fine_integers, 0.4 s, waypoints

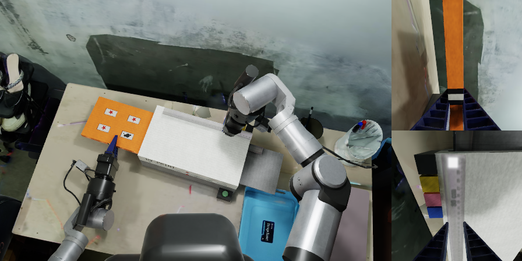R 496 -148 167, 4 15 -99, -95 31 1, 25. L 491 235 89, 99 -16 -1, 1 0 100, 18. Camera 76 -23 1221, 36 -2 -93, -2 -100 2
49588,-14756,16666,-17704,24447,1438,2523,49089,23466,8931,12826,10972,10871,1795

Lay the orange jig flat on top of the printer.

49898,-14111,14472,-17631,24499,1404,4050,47106,25827,12597,12809,10940,10905,0
